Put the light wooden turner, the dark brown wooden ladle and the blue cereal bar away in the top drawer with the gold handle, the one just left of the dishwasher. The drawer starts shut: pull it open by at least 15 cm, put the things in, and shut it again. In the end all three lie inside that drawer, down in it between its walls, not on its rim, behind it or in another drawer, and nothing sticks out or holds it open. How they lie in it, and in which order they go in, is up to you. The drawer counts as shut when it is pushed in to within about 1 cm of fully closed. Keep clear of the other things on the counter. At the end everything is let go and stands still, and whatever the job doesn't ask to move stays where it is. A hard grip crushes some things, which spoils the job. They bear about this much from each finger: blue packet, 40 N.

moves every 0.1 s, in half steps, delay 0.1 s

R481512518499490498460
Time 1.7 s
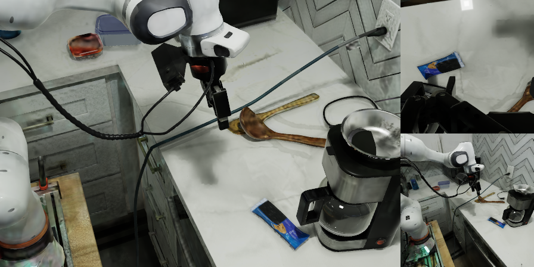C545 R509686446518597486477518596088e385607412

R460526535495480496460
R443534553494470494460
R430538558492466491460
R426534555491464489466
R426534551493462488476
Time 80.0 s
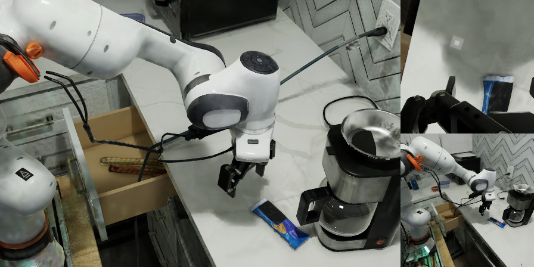C545 R525723429499600501575500566088e417608410

R561504478496502498500
R554504482
R550504482499500498500
R546504484
R545502485499500498500
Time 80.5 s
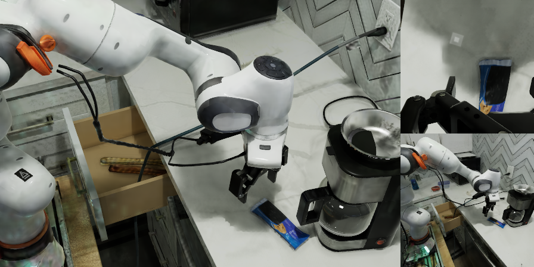C545 R531723426499600501577500564088e421609415

R545502485
R540502488
R534502491
R529502494
R527502498
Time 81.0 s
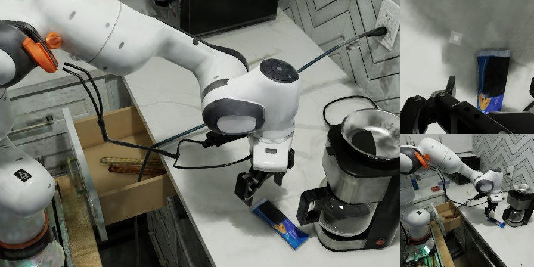C545 R534723424500600501578500562088e424610417

R525502499
R521502497
R513504499
R507502500
hold
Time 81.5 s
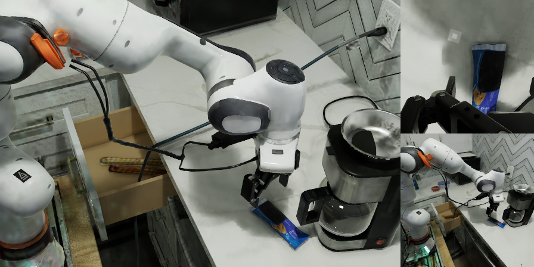C545 R537723423500600500577500564088e426610420

hold
R497496502
R496498500
R496498500
R495498503
R495498503
R495498503
R495498503
R495498503
R495498503
R496500500
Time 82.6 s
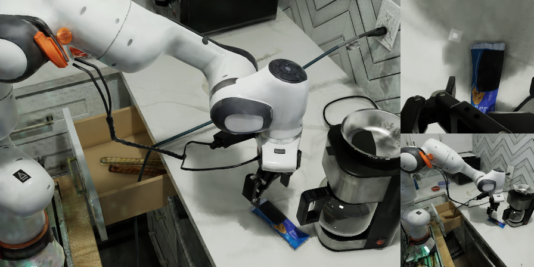C545 R537723423500600500577500564088e426611421

R496500500
R496502500
hold
hold
hold
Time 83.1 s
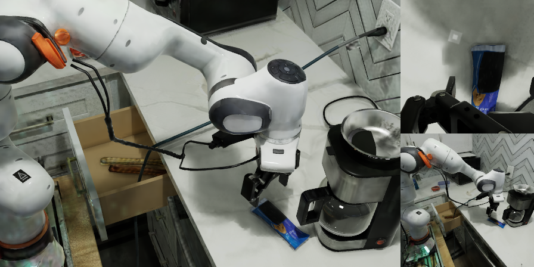C545 R537723423500600501577500564088e426611420

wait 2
R506530494
R511558491
R516582488
R521590485
R523588484495498499500
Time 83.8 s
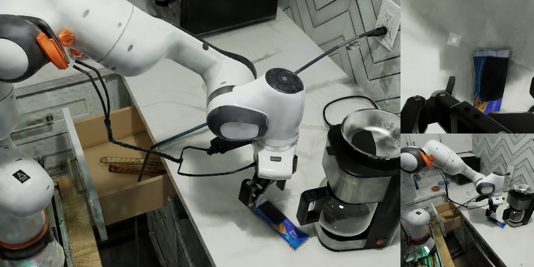C545 R536729424499600502577499564088e428611422

R522564487495498499460
R521540488495498499460
R520520491496498498460
R521508492498500497460
R521504492498500497460
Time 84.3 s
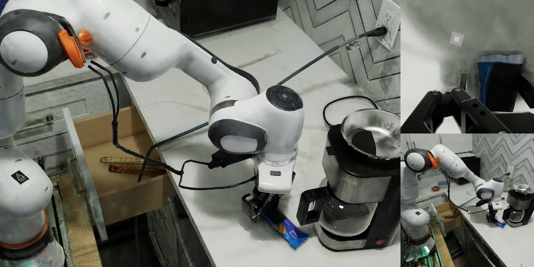C545 R536738423498600501577501564059e432614427

R521504492498500497460
R518506494498500497460
R514506496496500498460
R510506497497500499460
R505506497
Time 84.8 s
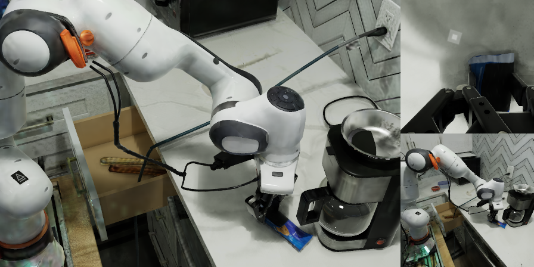C545 R538738422500600500577500564045e433614428

R502506499
R499506498
R497506499
R496492500
R492478502
R475468524
R455458545
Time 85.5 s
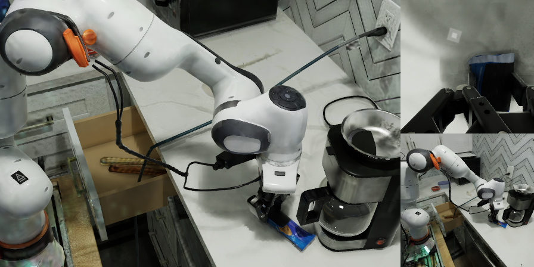C545 R539737422501600500577500564045e433615428

R447456552
R424442573504498502490
R408430580505496504490
R397410584506492503490
R393396587506490503490
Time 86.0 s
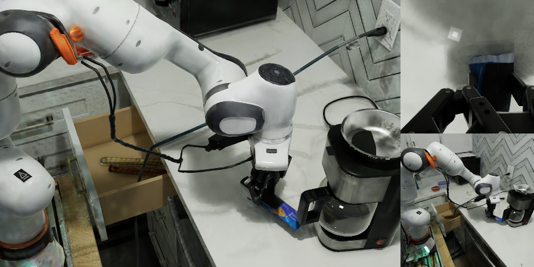C545 R535731432501600496575501567045e427612424

R412416559508494502490
R431444532506498503490
R449472507
R460490498
R466496497
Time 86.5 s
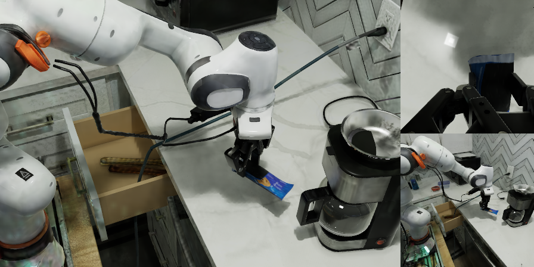C545 R526720441502600500571499570045e418608413

R470496497
R475492501
R480490502
R489492502
R495496499
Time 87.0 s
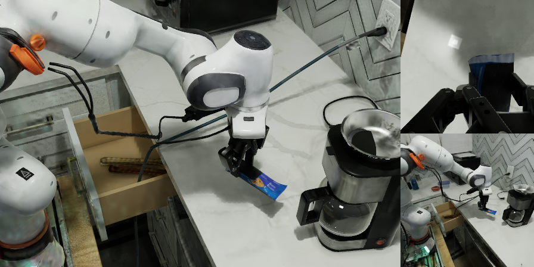C545 R523720441500600499572501569045e416608411

hold
R503502498
R504504500
R505502501
R505502501
R504502500
R506502499
R506502499
R506502499
R506502499
R506502499
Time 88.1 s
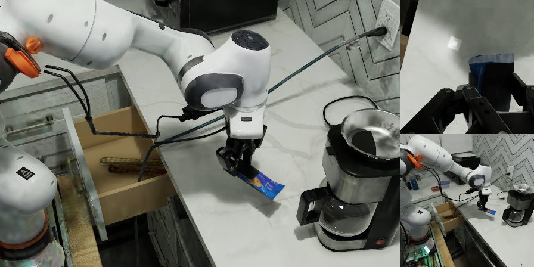C545 R522719441500600500572500569045e415608409

R506500499
R507498500
R504498500
hold
hold
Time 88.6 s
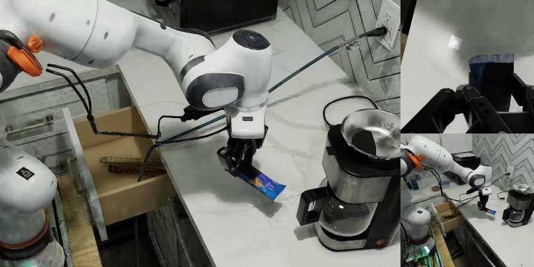C545 R522720441500600499572501569045e416608410

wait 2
R474502515502496499490
R447504529502492499490
R421504542502488499490
R426502537503490498490
R418498539505490497490
R411496539505490497490
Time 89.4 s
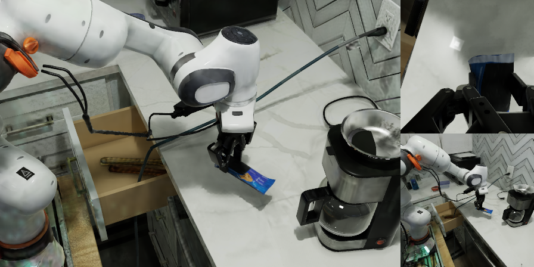C545 R516721446499600497569503572045e413607408

R403498544505488497490
R419496536505490497490
R416498536505490497490
R413498538505490497490
R402500542505488497490
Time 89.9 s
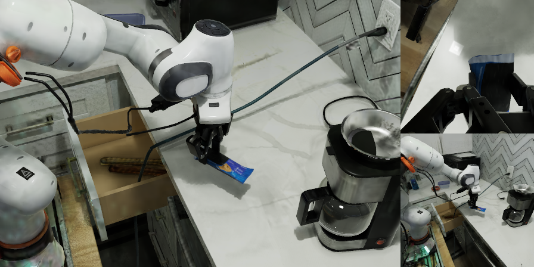C545 R503721453499600498564502577045e407607401

R418498535505490497490
R415498534505490497490
R412498536504490495490
R404500543504488495490
R420500534502490496490
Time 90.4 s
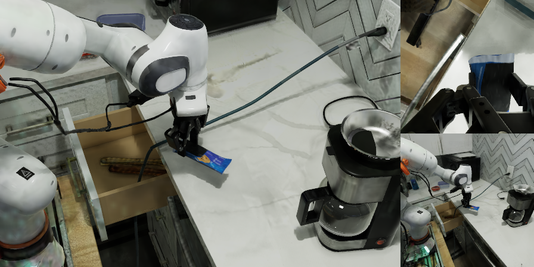C545 R490722460499600499559502580045e402608396

R418500535503490498490
R415500537503490498490
R403502541503488498490
R419500532503490498490
R415500534503490498490
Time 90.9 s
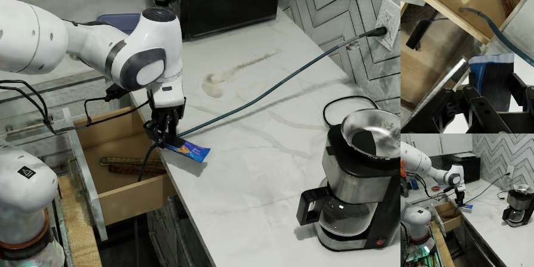C545 R477723467499600498554502584044e398609392

R412500536503490498490
R402502542504490500490
R417502533504492500490
R414502532504492500490
R411502534505490501490
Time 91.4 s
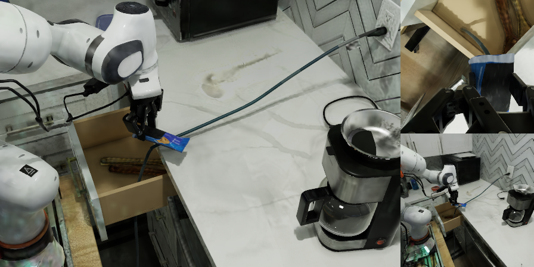C545 R465723474501600498548501588044e396610389

R401502540505490501490
R417502533505492501490
R417502533504492500490
R414504535504490500490
R405504540504490500490
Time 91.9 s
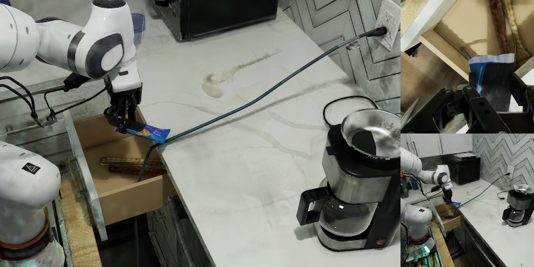C545 R452724481500600498542501591044e395610387

R421504531504492500490
R423514531504492500490
R422524532505492501490
R416534538505492501490
R432560531504494500490
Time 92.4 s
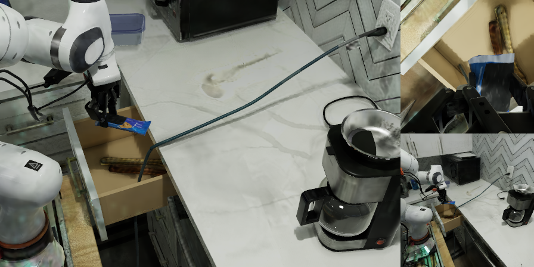C545 R438725488501600499536501593044e396610388

R455584522
R473602514501498502490
R482584506
R490586506498498501490
R495588508
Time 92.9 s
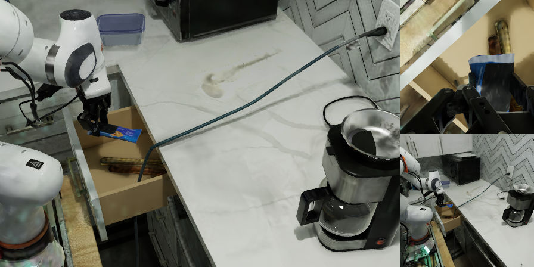C545 R432738491501600500533500594044e399608397

R500598507498498501490
R499580503
R505584501496498500490
R511588503496498500490
R518596503494496501490
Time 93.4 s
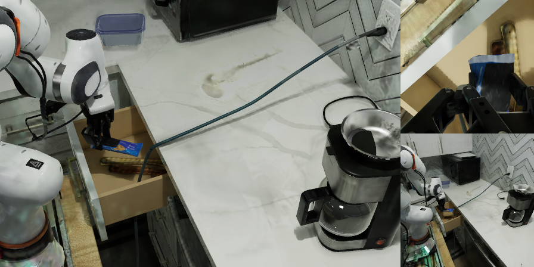C545 R432752492500600498533502594044e404606413

R518578503496496500490
R522582498494494501490
R526586494496494500490
R531594489494492501490
R524576490496492500490
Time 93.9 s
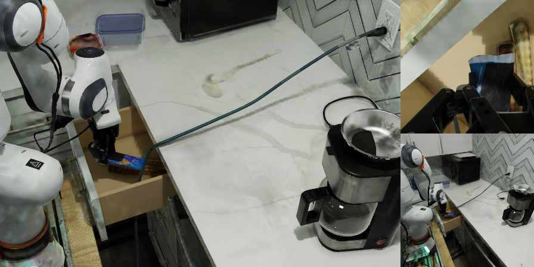C545 R434766491500600495532505595044e409609431

R525578487497492502490
R526582485497490502490
R526576485498492504490
R521570485498492504490
R517560490499494503490
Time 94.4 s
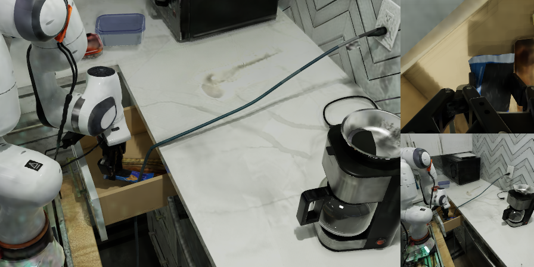C545 R438780488499600491529509595044e416615446

R510538497501494502490
R504522502
R500508504503496501519
R499500505503496501519
R498496504503496501519
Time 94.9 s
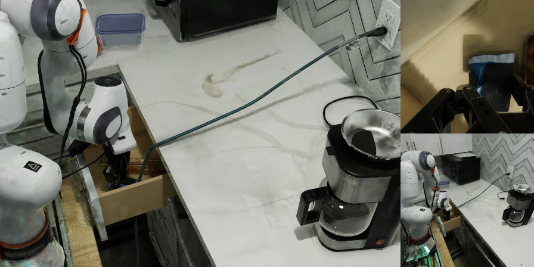C545 R440787487498599489527511596048e419619453

R497496502503496501512
R497498499
hold
R498498497
R497498495
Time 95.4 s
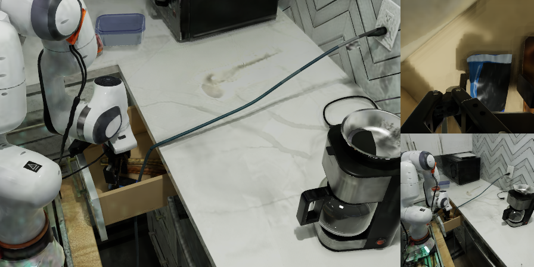C545 R440787488498599490526510596064e419619453

R497498495
R498498497
R499498498
hold
R500450507504502500500
R499402514508502498500
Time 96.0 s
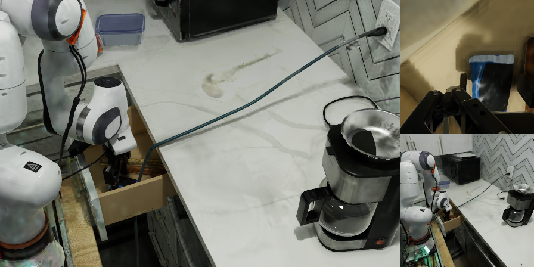C545 R440787487498600490526510596064e419619452

R494358517507498496460
R487328517504494495460
R474316515498486492460
R474362504498490492460
R467368503494486490460
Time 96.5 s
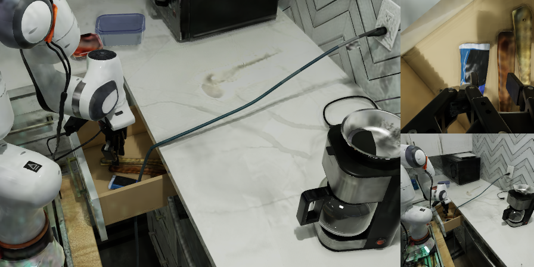C545 R440765493500600494521506598034e411609432

R463370504490484487470
R460356512485480486481
R472386512488486488490
R486424508494494490500e490500441
R498464501496500493500
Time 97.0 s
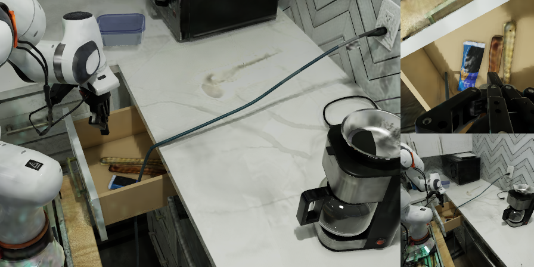C545 R433743495506599491510508599000e402606411

R504488495494502494500
R504496495494504497500
R502498496494504497500
R502496499496504498500
R502496503
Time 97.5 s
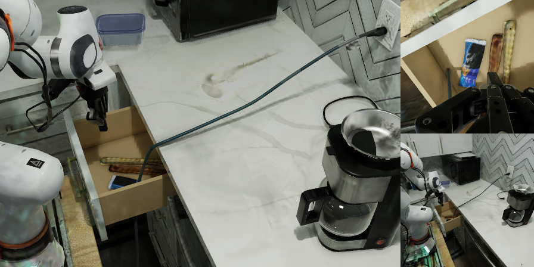C545 R433740495508599490510509599000e402606407

R503496505
R502498503
hold
hold
hold
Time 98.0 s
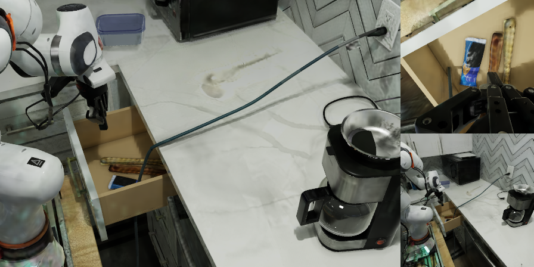C545 R433739495509599489511510599000e402606407

hold
R471502506498492497500
R442500511497486495500
R417498517496480493500
R431498513497486495500
R430498511498484492500
R427498511496484493500
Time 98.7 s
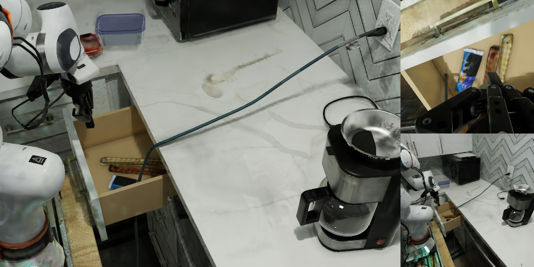C545 R423739497512599488503512599000e401606408

R415496513496480493500
R433498512497486495500
R429498514496484493500
R427500513496484493500
R414500516496482493500
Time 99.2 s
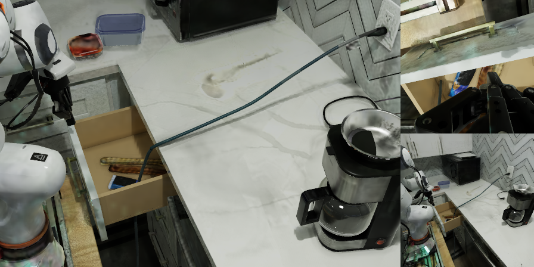C545 R409739499518598488492513599000e400606409

R431500513496486493500
R443526513495486496500
R453552514495488496500
R457566514495488496500
R471586517496492498500
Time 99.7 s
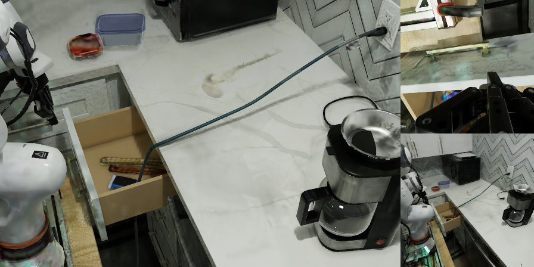C545 R398741501523596487483517597000e398606415

R484598516
R499606517
R503582512
R511568514
R516556519
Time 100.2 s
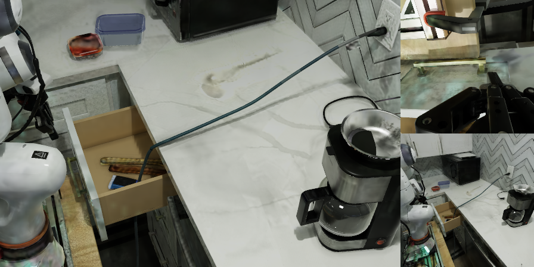C545 R396757502526595486481520596000e398608431

R522538522505500504500
R524528521505500504500
R526516520505500504500
R525508518505500504500
R525506518505500504500
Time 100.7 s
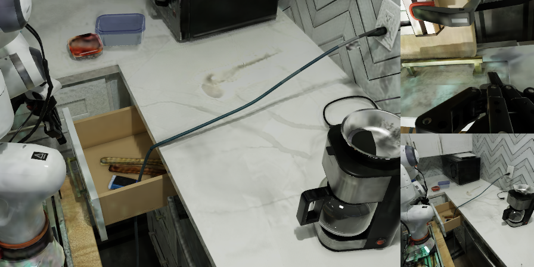C545 R400762504526595485481520596000e400610438

R525504518503500505500
R531506521503498505500
R539506523503496505500
R562504533504490500500
R582504540505486492500
